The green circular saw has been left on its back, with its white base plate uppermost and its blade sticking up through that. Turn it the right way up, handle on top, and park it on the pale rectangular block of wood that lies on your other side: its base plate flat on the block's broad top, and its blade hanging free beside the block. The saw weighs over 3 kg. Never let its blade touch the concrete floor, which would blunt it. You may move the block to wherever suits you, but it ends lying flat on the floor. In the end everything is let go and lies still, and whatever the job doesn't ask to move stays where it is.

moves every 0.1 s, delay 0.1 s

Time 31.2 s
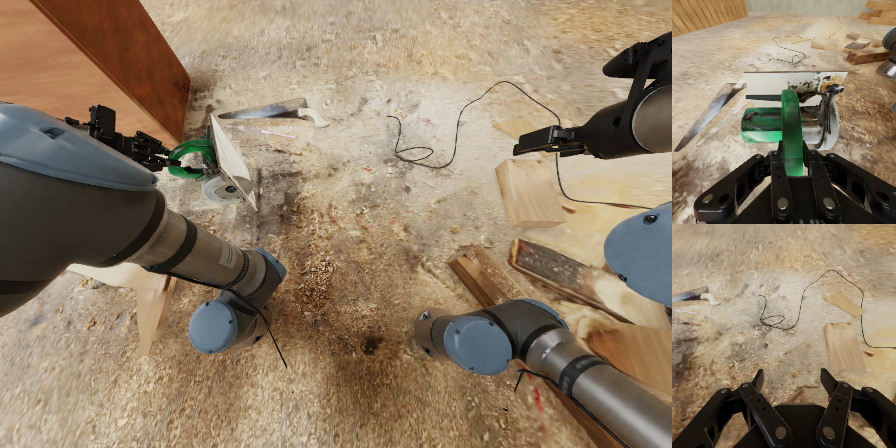C569 R597590322503589546600500493087 L377633356566571524534500406031

L522490507
L522491507
L522491507
L522492507
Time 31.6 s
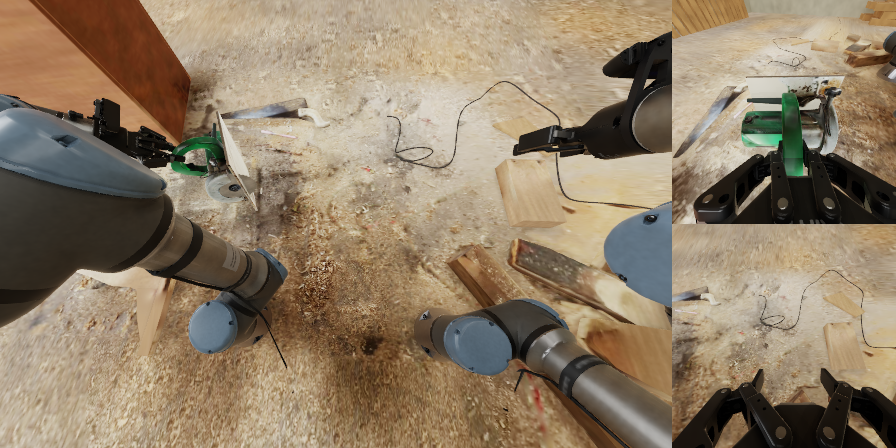C569 R597590322503589546600500493087 L382630357566571524534500406031

L522492507
L523493507
L523494507
L522494507
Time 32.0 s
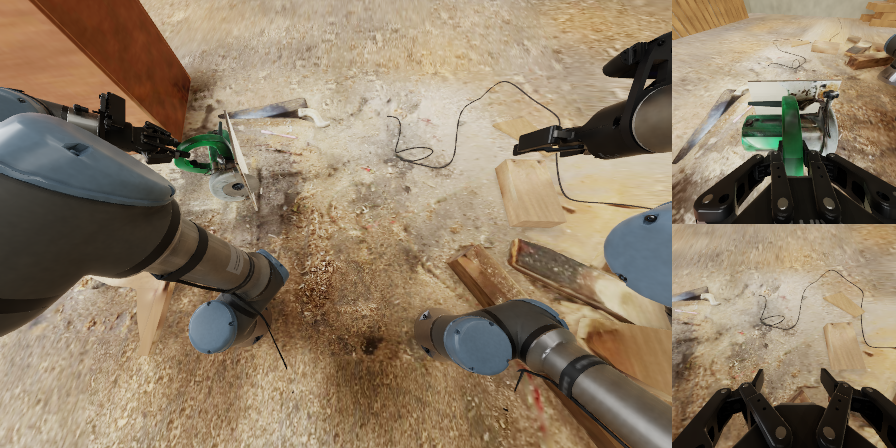C569 R597590322503589546600500493087 L386628359566571524534500406031

L518496506
L517497505
L516497505
L515498504
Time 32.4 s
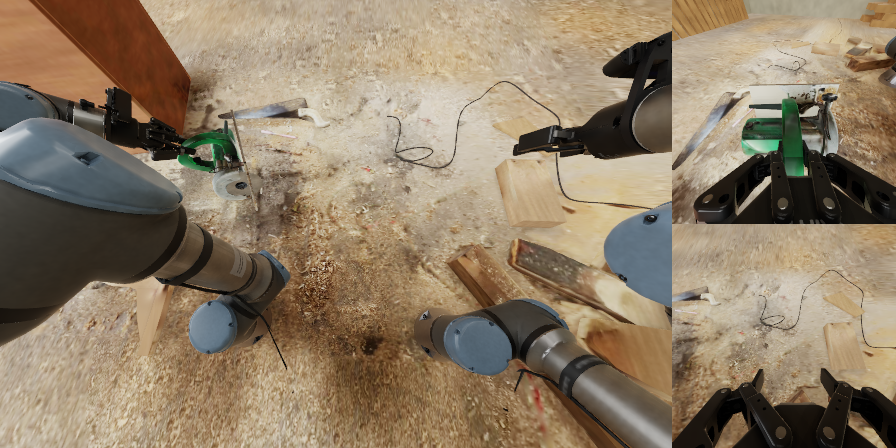C569 R597590322503589546600500493087 L390626360566571524534500406031

L515498504
L514499504
L514499504
L512499504
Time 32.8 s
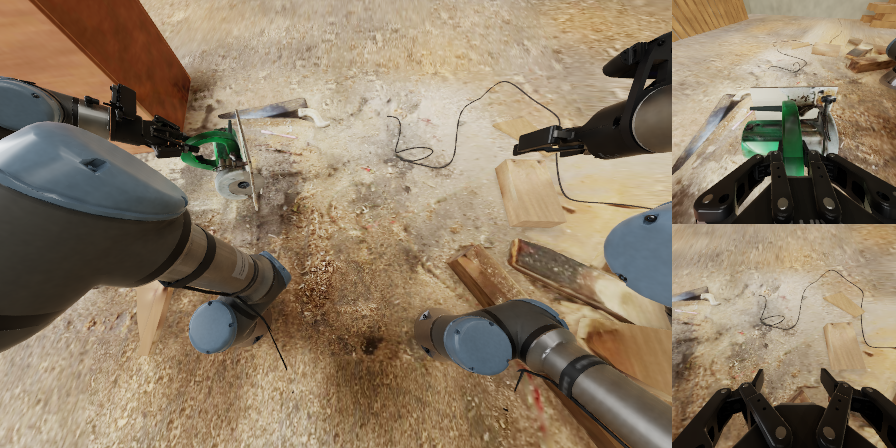C569 R597590322503589546600500493087 L394625362566571524534500406031

L512500503
L511500503
L510500503
L509501502
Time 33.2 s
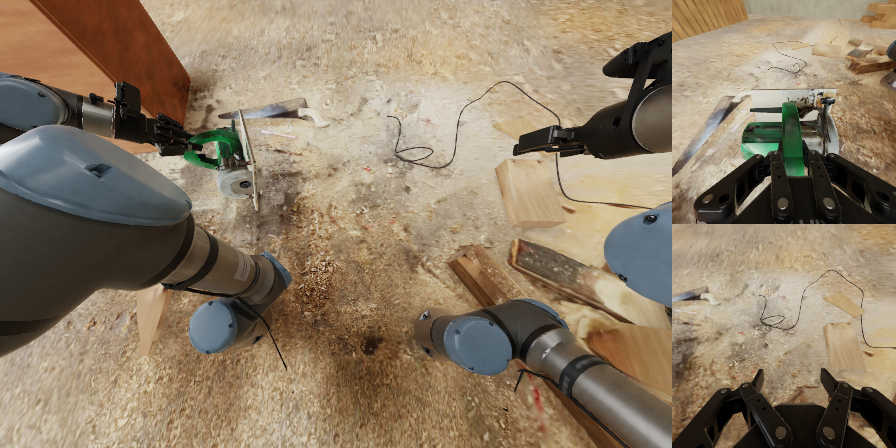C569 R597590322503589546600500493087 L396625363566571524534500406031

L508501502
L507501502
L507501501
L506501501
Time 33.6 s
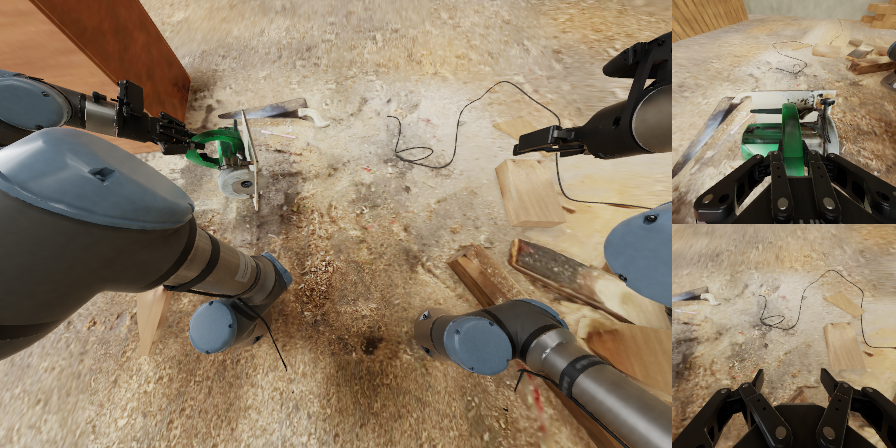C569 R597590322503589546600500493087 L398625363566571524534500406031

L506501501
L505502501
L505502501
L505502501
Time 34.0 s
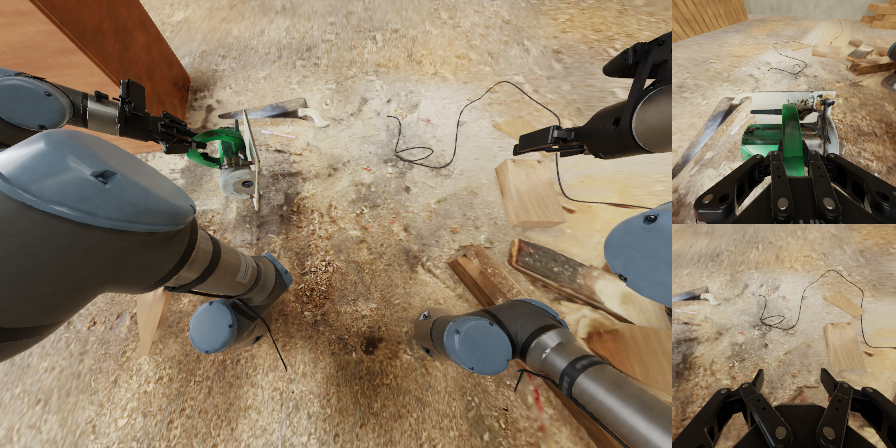C569 R597590322503589546600500493087 L399624364566571524534500406031

L505502501
L505502501
L505502501
L505502501
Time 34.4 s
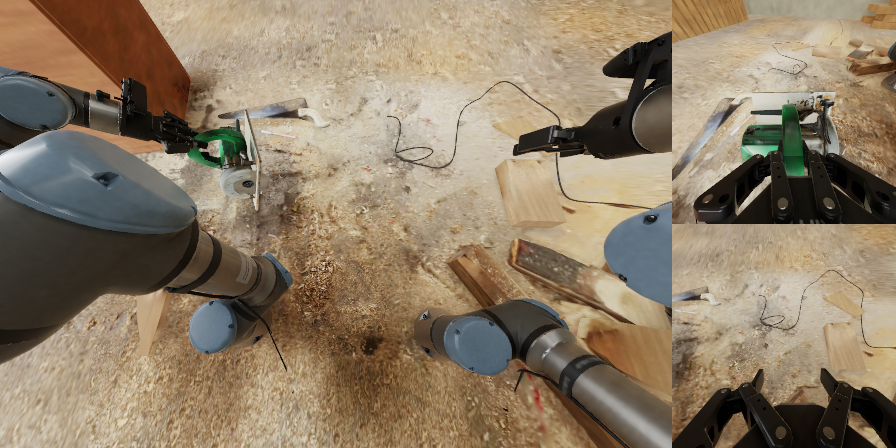C569 R597590322503589546600500493087 L400624364566571524534500406031

L505502501
L505502501
L505502500
L504502500
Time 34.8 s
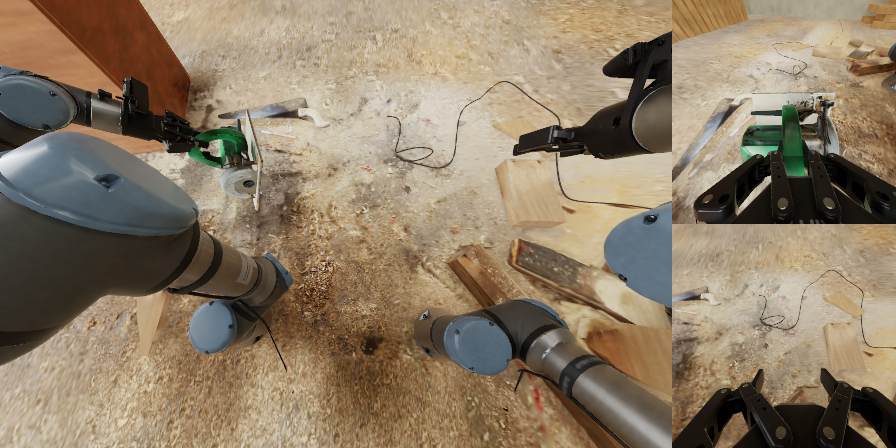C569 R597590322503589546600500493087 L401624364566571524534500406031

L503502500
L502502499
L501502499
L501502499
L501502499
L501502499
L501502499
L501502499
L500502499
L500502499
L500502499
L500502499
R497499503500498500500 L500502499
R486495512499494500500 L500502499
R470489525498487500500 L500502499
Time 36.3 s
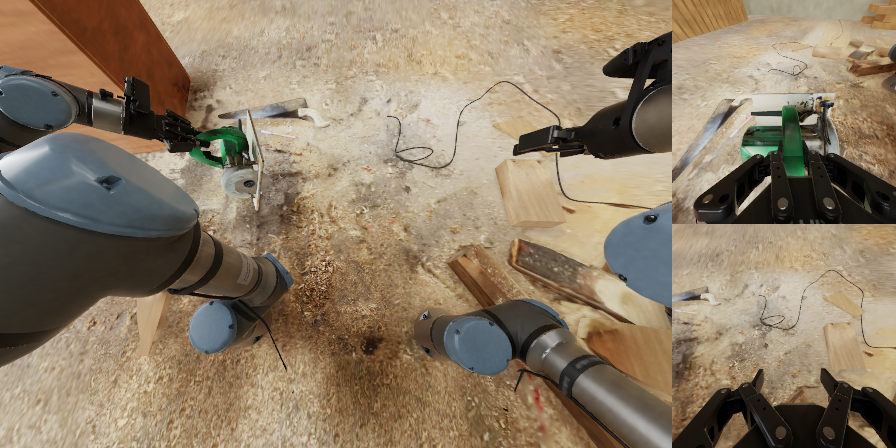C569 R597590322503589546600500493087 L402624365566571524534500406031

R449482542497479500500 L500502499
R425476559496470500500 L500502499
R401474573496461500500 L500502499
R416479561497468501500 L500502499
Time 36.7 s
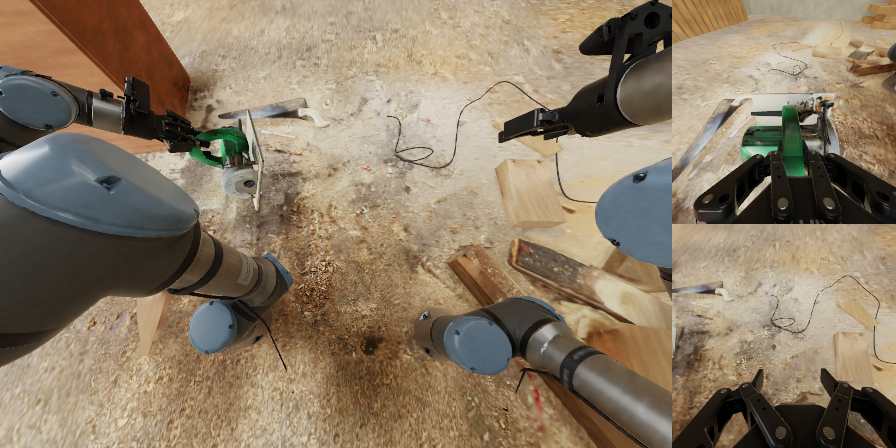C569 R587586331496590544600500509087 L402624365566571524534500406031

R397481568497462501500 L500502499
R377484574498457502500 L500502499
R397488559498464501500 L500502499
R373492566499458502500 L500502499
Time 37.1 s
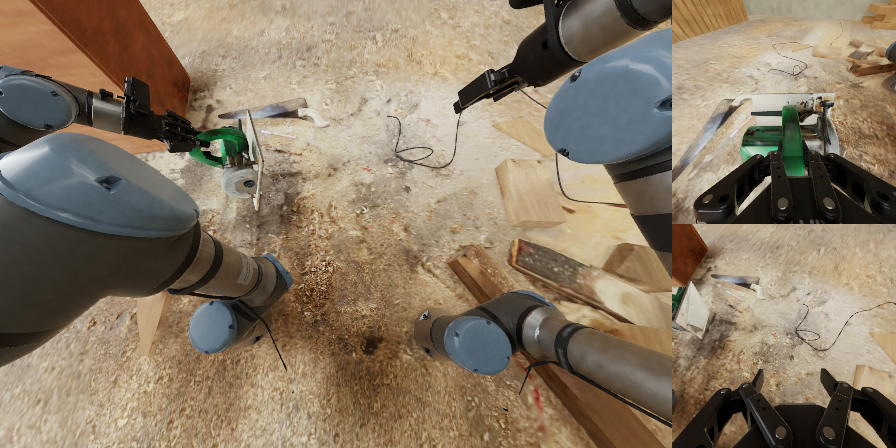C569 R563581348482591538592502539087 L402624365566571524534500406031

R403496547499468502500 L500502499
R376502553500461503500 L500502499
R404503539500470502500 L500502499
R372510544501462504500 L500502499
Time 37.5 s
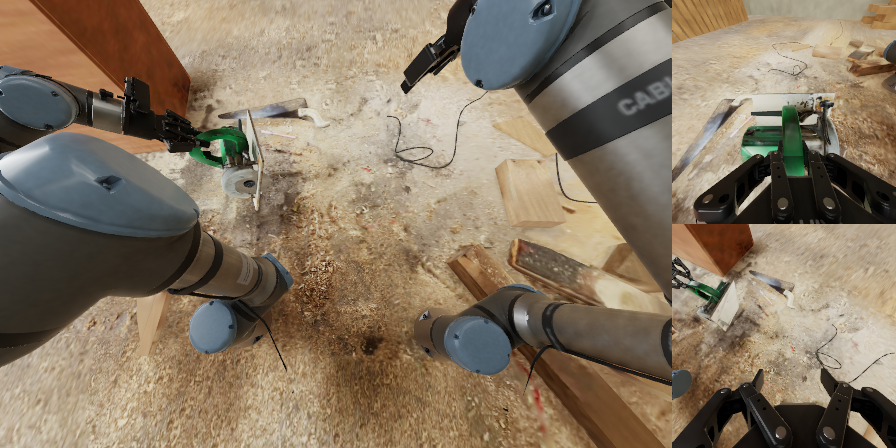C569 R532580363469591528573504568087 L402624365566571524534500406031

R400509533500470503500 L500502499
R369517535501462504500 L500502499
R398515525501470504500 L500502499
R369525525502463505500 L500502499
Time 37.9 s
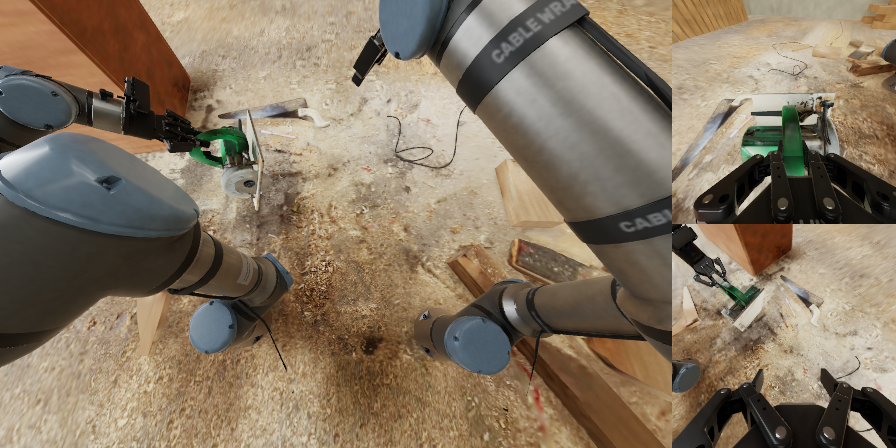C569 R505583371460590519551505586087 L402624365566571524534500406031

R399521517501471504500 L500502499
R372531515502464506500 L500502499
R402525509502472505500 L500502499
R378536505502466507500 L500502499
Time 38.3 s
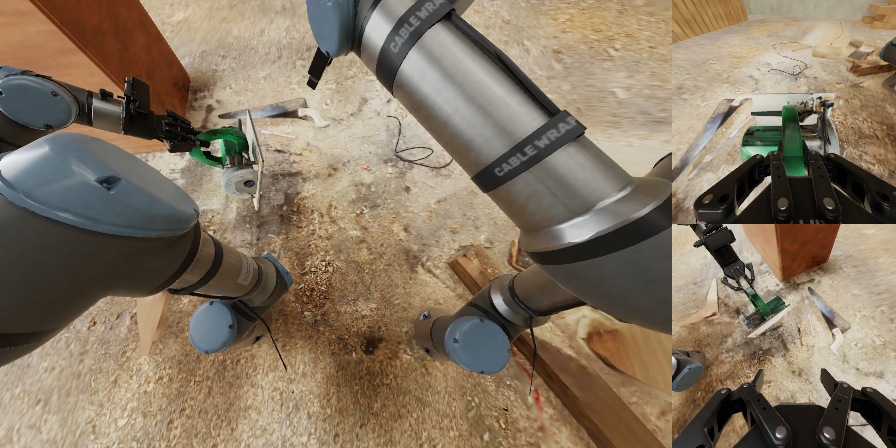C569 R481588376453588509529506595087 L402624365566571524534500406031

R364545497503462508500 L500502499
R388539496502469507500 L500502499
R381545489503467508500 L500502499
R385548483502468509500 L500502499
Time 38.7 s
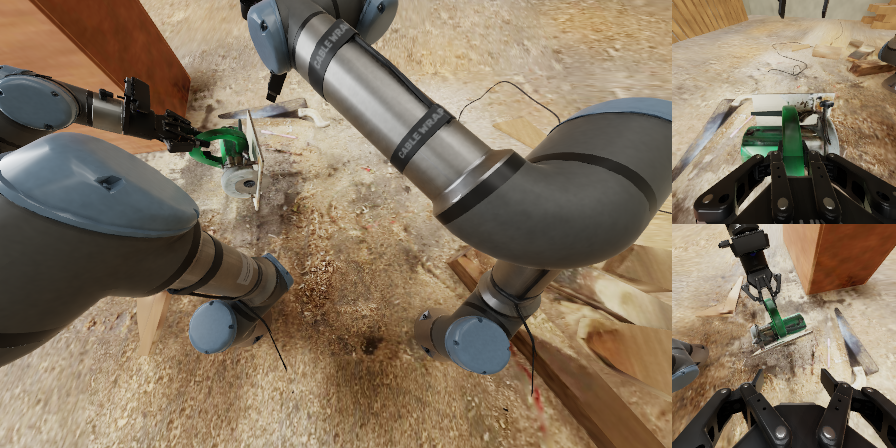C569 R449598376447585495498504600087 L402624365566571524534500406031

R389549479502469509500 L500502499
R402546478502472508500 L500502499
R425537481502479507500 L500502499
R451525486501486505500 L500502499
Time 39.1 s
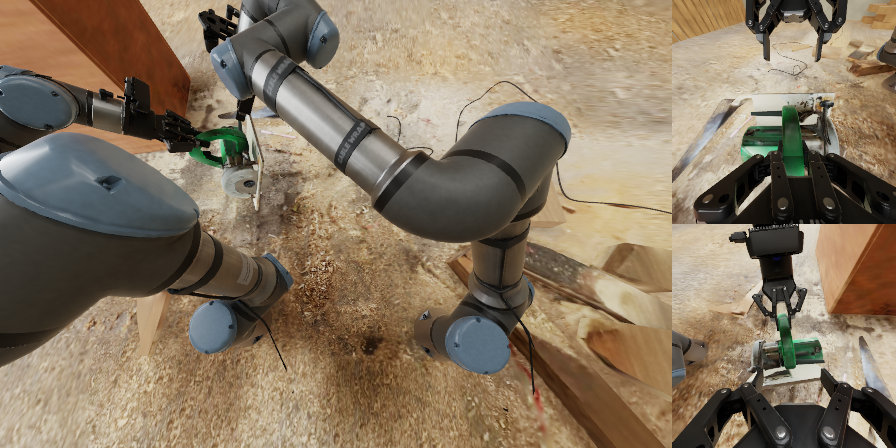C569 R427608372444581484476502597087 L402624365566571524534500406031

R471515491501492503500 L500502499
R485508495500496501500 L500502499
R492504498 L500502499
R496502499 L500502499
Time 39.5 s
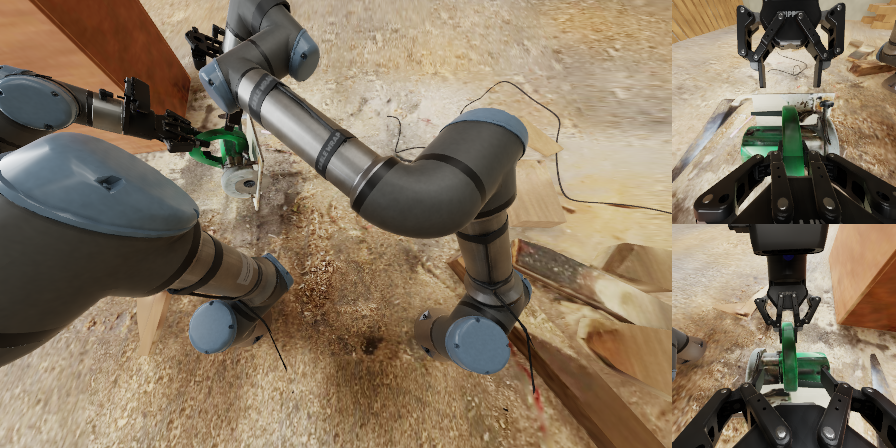C569 R418612370443580480467500595087 L402624365566571524534500406031

R498502499 L500502499
L500502499
L500502499
L500502499
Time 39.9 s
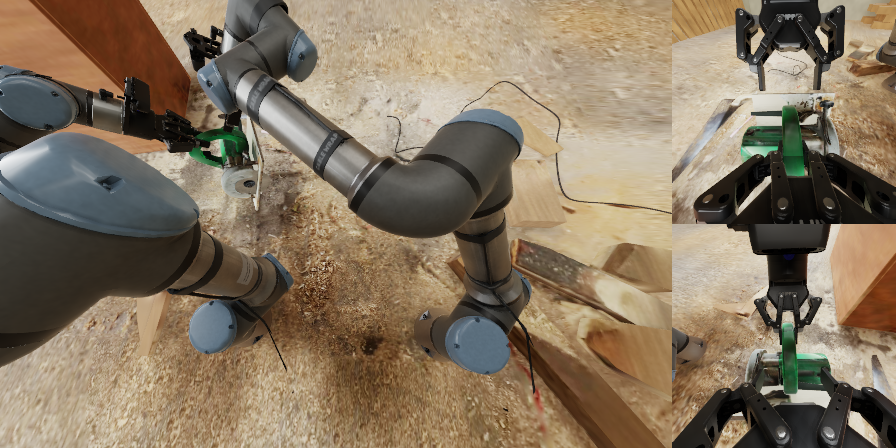C569 R417613369443580479467501594087 L402624365566571524534500406031

L500502499
L500502499
L500502499
L500502499
L500502499
R497504499500500500462 L500502499
R494508498501500501462 L500502499
R491512497501500501462 L500502499
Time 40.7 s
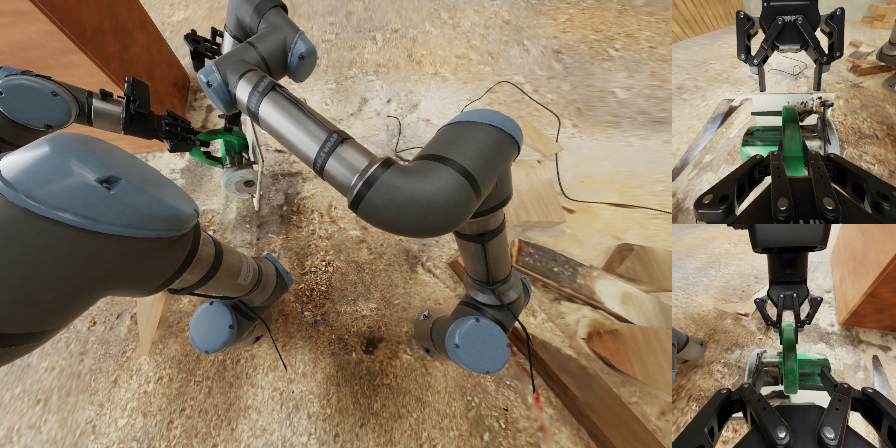C569 R417613369443580479467501594086 L402624365566571524534500406031

R489515496 L500502499
R489516496500500500478 L500502499
R489516496500500500492 L500502499
R490515496 L500502499
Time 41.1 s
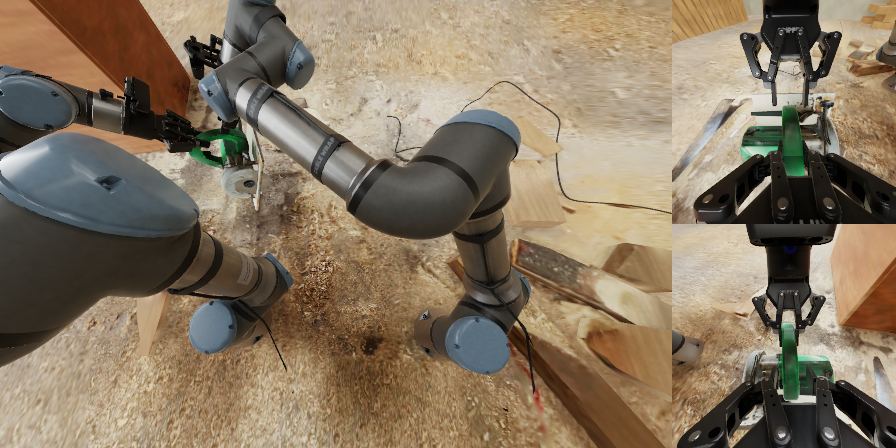C569 R414617368443580480467500594049 L402624365566571524534500406031

R491513497 L500502499
R492512497 L500502499
R492511497 L500502499
R493511497 L500502499
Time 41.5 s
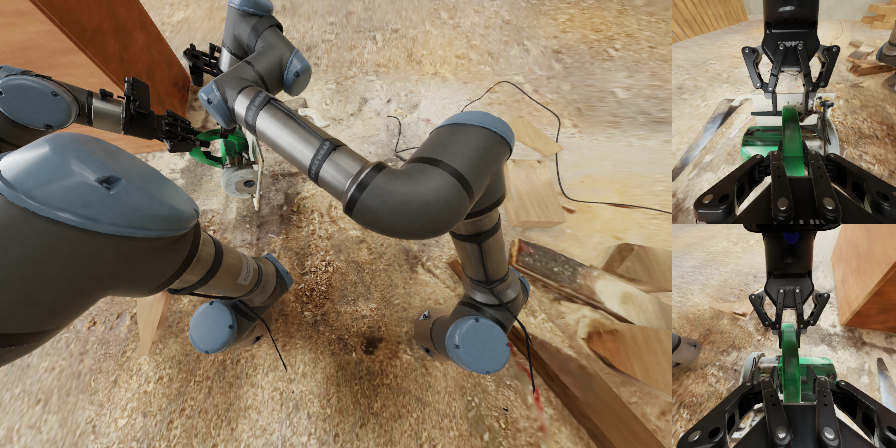C569 R412619367443580480467500594049 L402624365566571524534500406031

R493510498 L500502499
R494509498 L500502499
R495508498 L500502499
R495508498 L500502499
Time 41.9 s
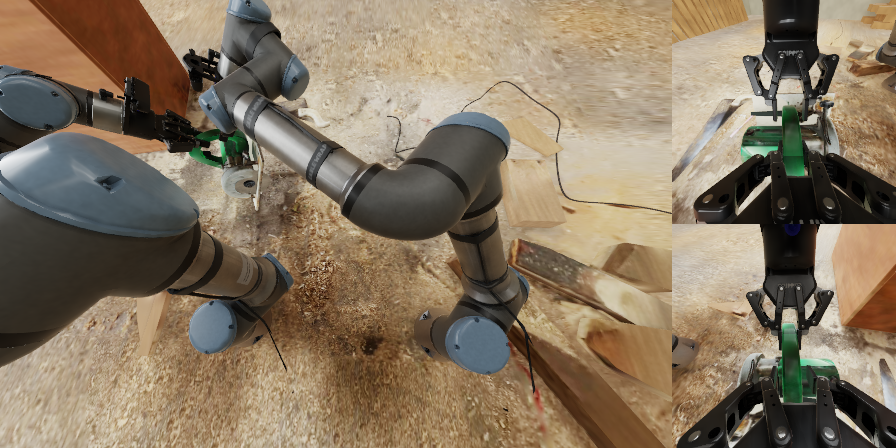C569 R411621367443580480467500594049 L402624365566571524534500406031

R496507499 L500502499
R496507499 L500502499
R496506499 L500502499
R496506499 L500502499
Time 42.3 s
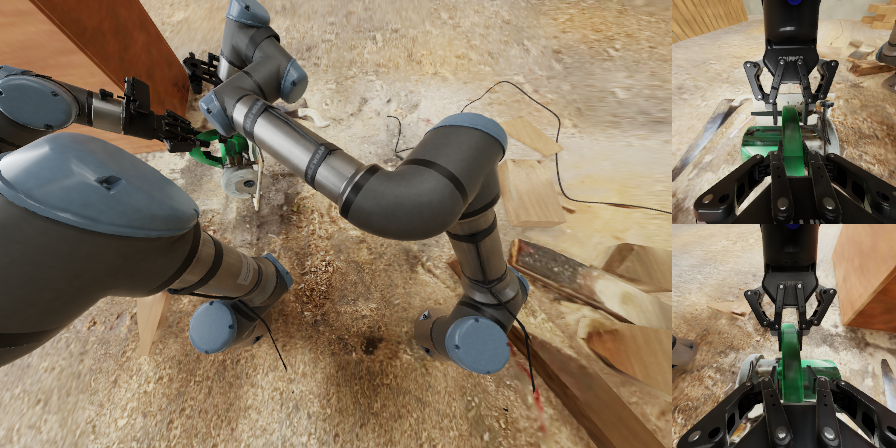C569 R410623367443580480467500594049 L402624365566571524534500406031

R497505499 L500502499
R497505499 L500502499
R497505499 L500502499
R497505499 L500502499
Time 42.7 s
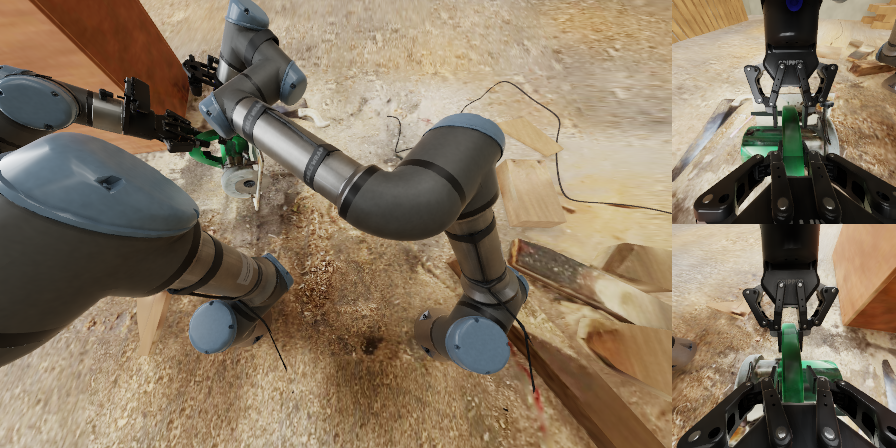C569 R409624366443580480467500594049 L402624365566571524534500406031

R497505499 L500502499
R497505499 L500502499
R497505499 L500502499
R497505499 L500502499
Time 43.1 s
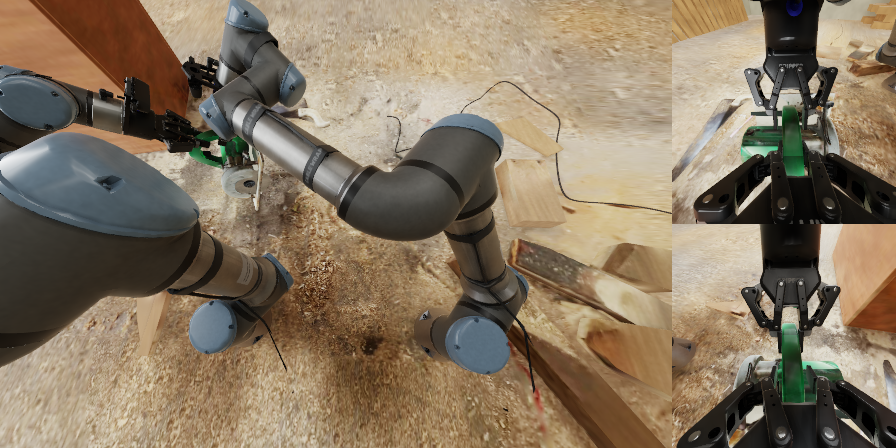C569 R409625366443580480467500594049 L402624365566571524534500406031

R497504499 L500502499
R498504499 L500502499
R499503500 L500502499
R499502500 L500502499
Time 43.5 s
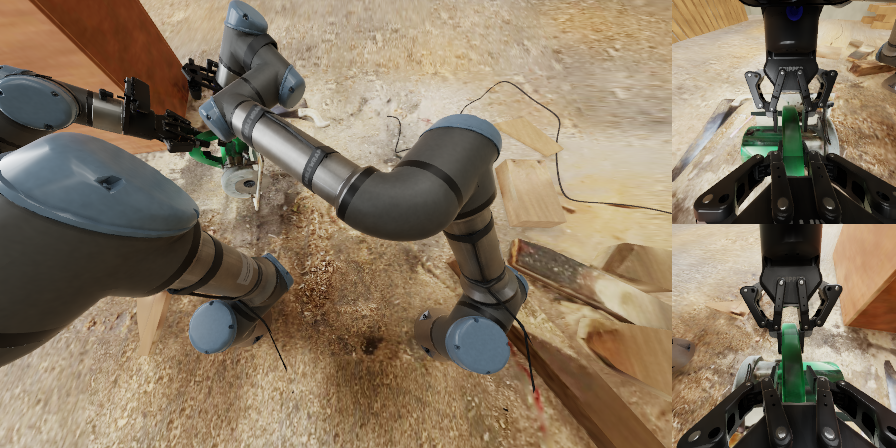C569 R408625366443580480467500594049 L402624365566571524534500406031

R499502500 L500502499
L500502499
L500502499
L500502499
L500502499
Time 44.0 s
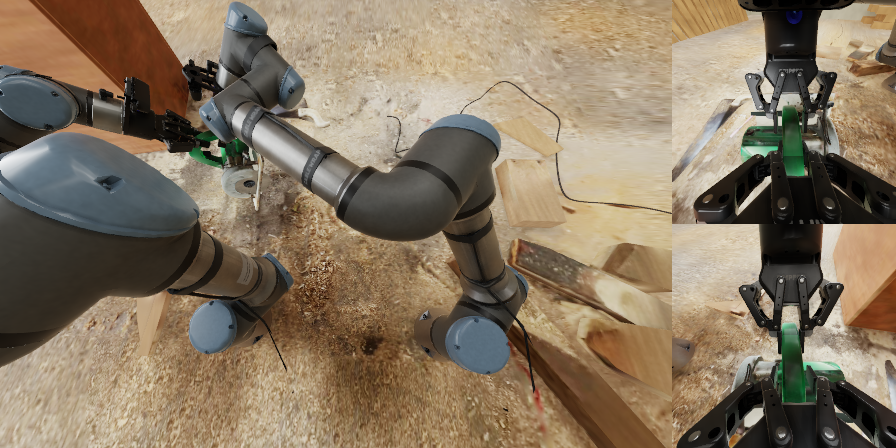C569 R408626366443580480467500594049 L402624365566571524534500406031

L500502499
L500502499
L500502499
L500502499
L500502499
L500502499
R501500500500500500460 L500502499
R501500500500500500460 L500502499
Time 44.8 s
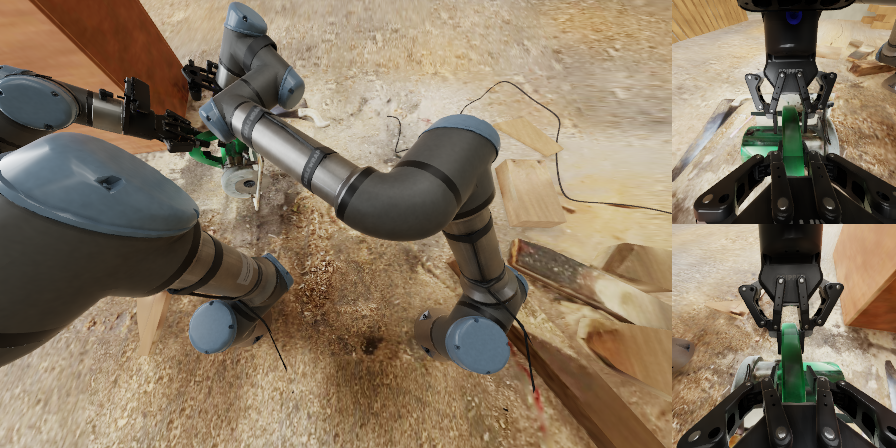C569 R408626366443580480467500594049 L402624365566571524534500406031

R501500500500500500460 L500502499
L500502499
R501500500500500500466 L500502499
R500500500500500500469 L500502499
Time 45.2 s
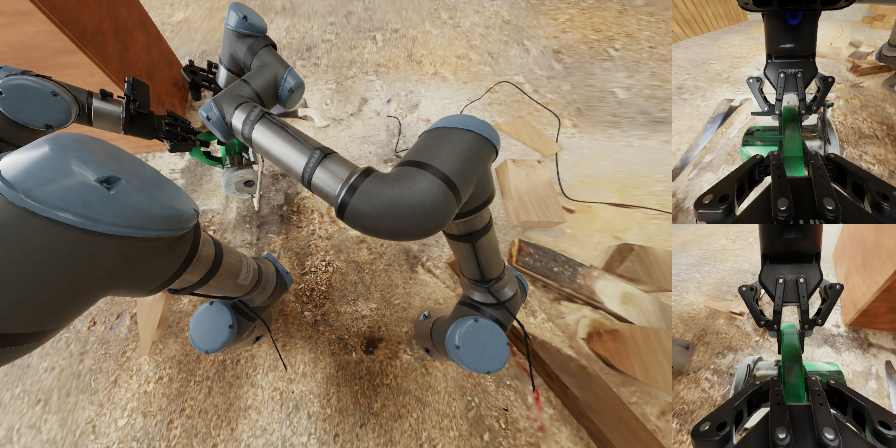C569 R408626366443580480467500594031 L402624365566571524534500406031

R500500500500500499469 L500502499
R500500500500500499469 L500502499
L500502499
L500502499
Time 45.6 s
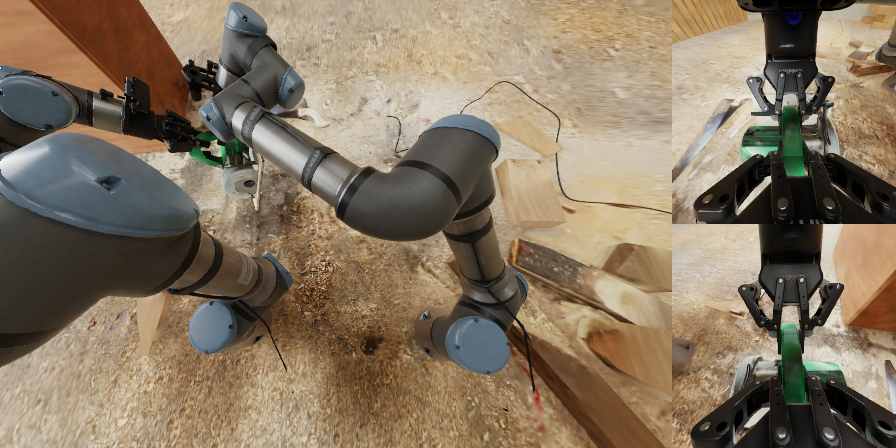C569 R408626366443580480467500594031 L402624365567571524534500406031

L500502499
L500502499
L499502499
L499502499
L499502499
L499502499
L499502499
L499502499
L499502499
L499502499
L499502499
L499502499
L499502499
L499502499
L499502499
R500499500 L499502499500501500534
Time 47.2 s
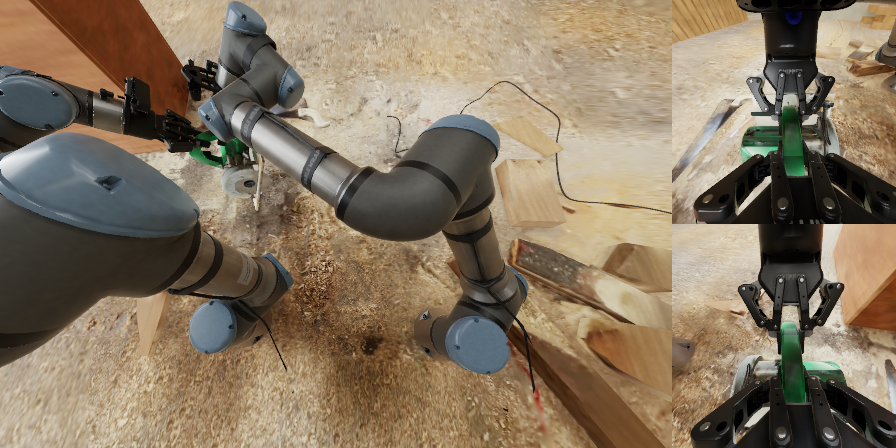C569 R408626366444580480467500594031 L402624365567571524534500406031

R500498500 L499502499500501500534
R500497500 L499502499500500500534
R499496500 L499502499500500500534
R499495500 L496498499500500500527
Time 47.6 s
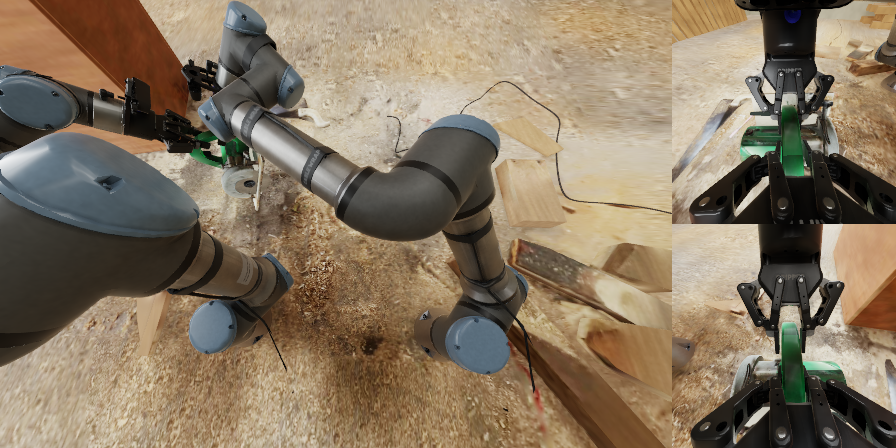C569 R408626366444580480467500594031 L402624364567571523533500406052

R499494500 L493494498500500500513
R498493500 L489490496
R498492500 L486486495
R498492500 L487487495
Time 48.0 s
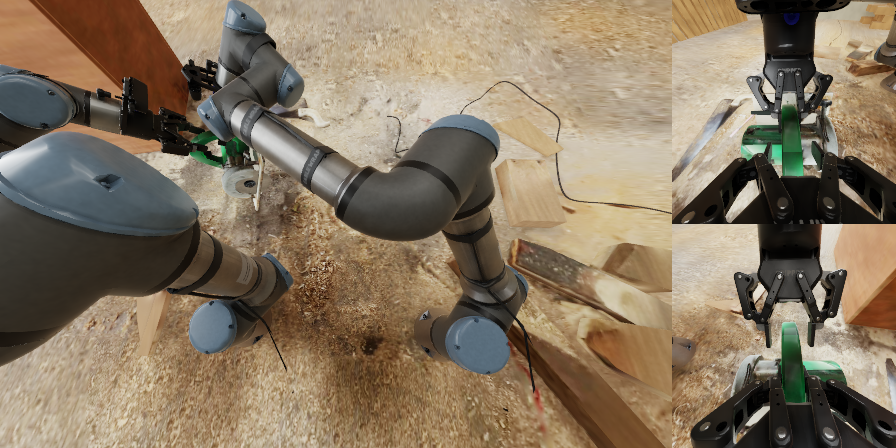C569 R408626366445581480467501594031 L400623364567571524533500406064

R498491500 L486486495
R498490500 L485485495
R497490500 L487487496
R497489500 L486486496
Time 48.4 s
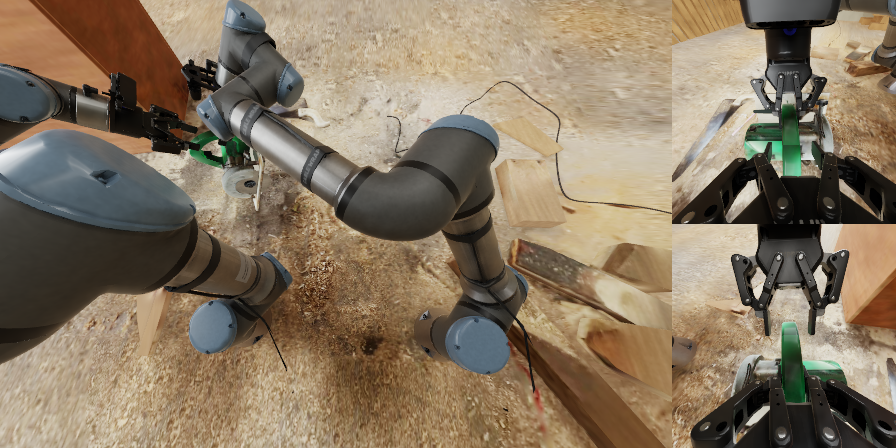C569 R409626366445581479467502594031 L397620362567571523533500406065

R497488500 L486485495
R497488500 L487486496
R497487500 L486486495
R497486500 L486486495
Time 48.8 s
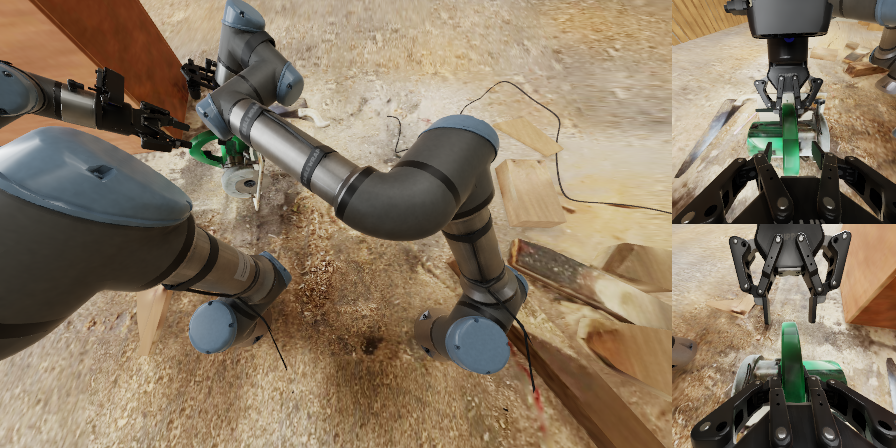C569 R409625366445581479467502594031 L394617362567571523533500406065

R497486500 L487487496
R497485500 L487487496
R497484500 L488487496
R497484500 L488488496
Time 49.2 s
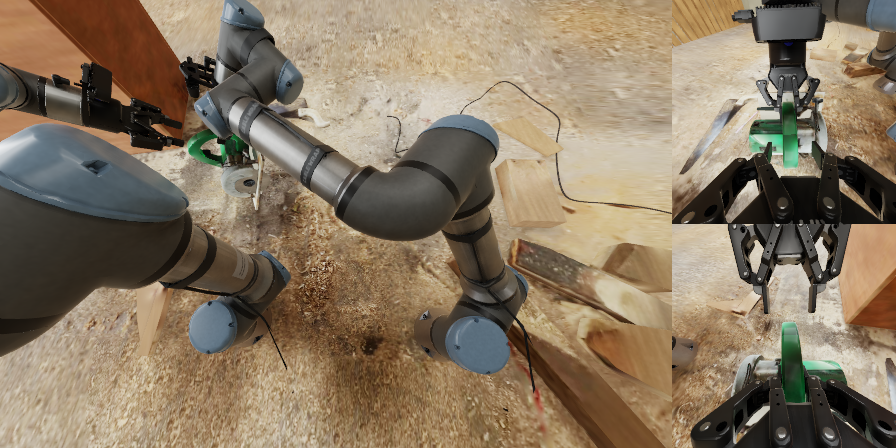C569 R409624366445581479467502594031 L391613360567571523533500406065

R497485500 L490489497
R497483500 L488488496
R497482500 L487486496
R497481500 L487487496
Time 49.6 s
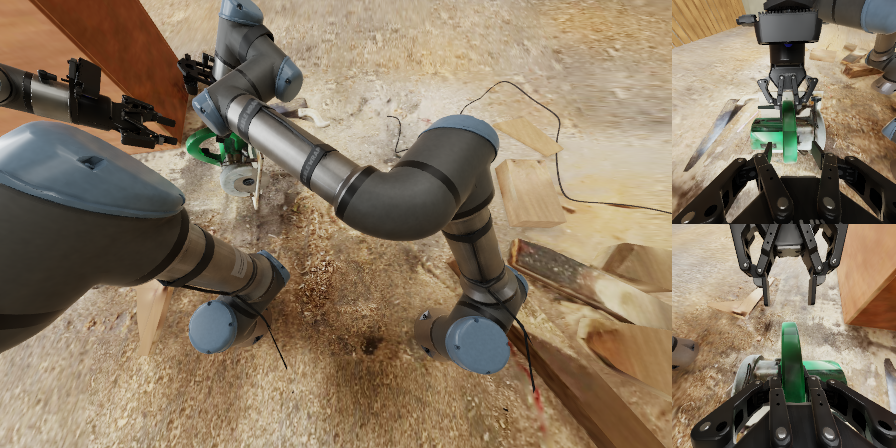C569 R408622366445581479467502594031 L388610359567571523533500406065

R497480500 L486485495
R497479500 L485485495
R497479500 L486486495
R497482500 L489489496
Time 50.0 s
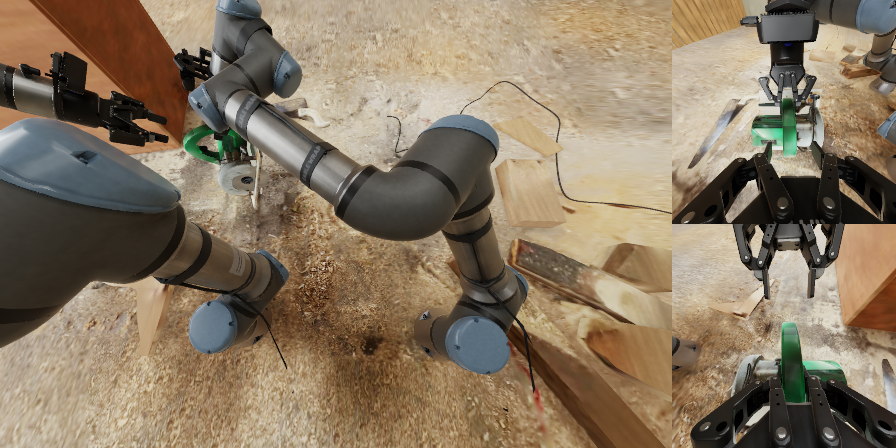C569 R408620366445581479467502594031 L386607359567571523533500406065

R497485500 L493493498
R498488500 L496496499
R498490500 L498498499
R498491500 L498499500
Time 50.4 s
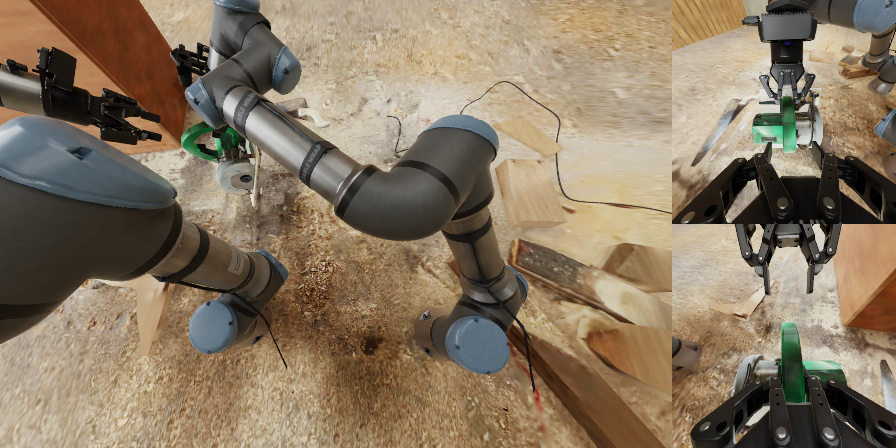C569 R408618366445581479467502594031 L384605358567571523533500406065

R497491500 L499499500
R497491500
R497491500
R497491500
R498491500
R498491500
R498491500
R498491500
R498491500
R499491500
R500491500
R504490500501501502490
R507489500
R513487501501503503490
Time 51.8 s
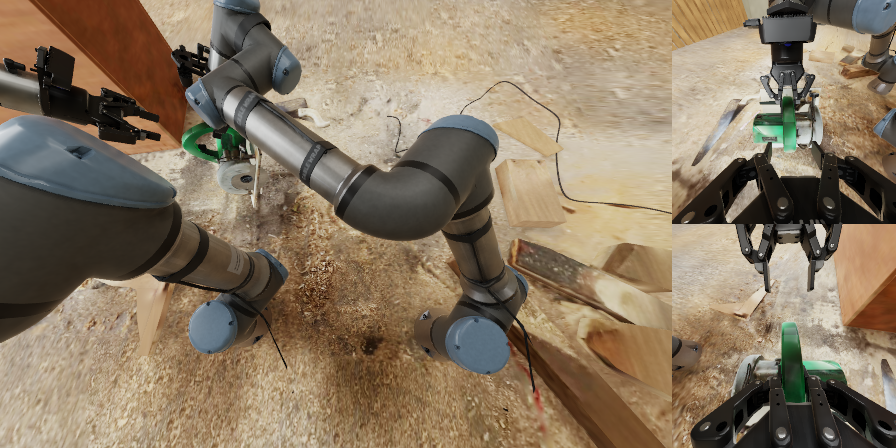C569 R409619366445581479467502594031 L383605358567571523533500406065

R516484501501504503490
R514485501501503502490
R516485501501504502490
R517485501501504502490
